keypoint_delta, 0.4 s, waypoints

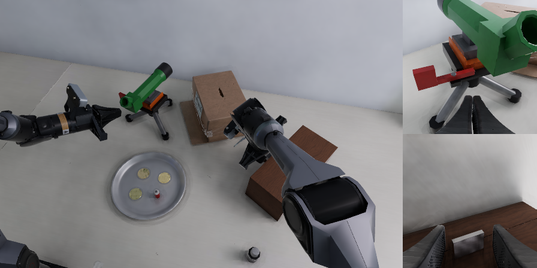R 185 625 412, 39 90 18, 66 -41 63, 42. L -244 578 513, 77 33 55, 59 0 -81, 0. Camera 688, 0 80 60, 100 0 0

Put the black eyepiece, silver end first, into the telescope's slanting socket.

R458415408440502547452503549 L500500500
